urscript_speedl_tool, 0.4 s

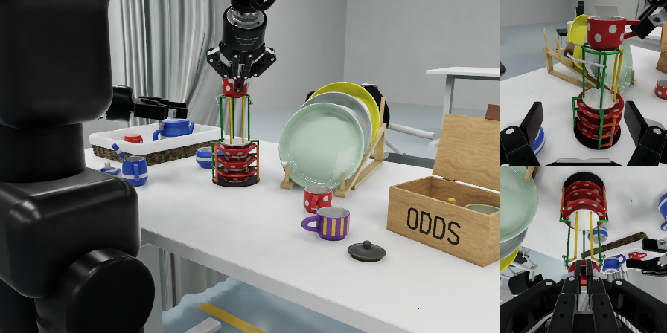R -24 90 968, -10 77 63, -99 0 -15, 9. L -136 151 1034, 98 13 15, 15 0 -99, 85. Camera 304, 0 26 97, 100 0 0

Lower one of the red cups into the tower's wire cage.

speedl(in_tool([0.017, -0.001, 0.021, 0.00, 0.00, 0.00]), a=5) # right
rq_move(255) # right
speedl(in_tool([0.000, 0.000, 0.000, 0.00, 0.00, 0.00]), a=5) # left
rq_move(8) # left
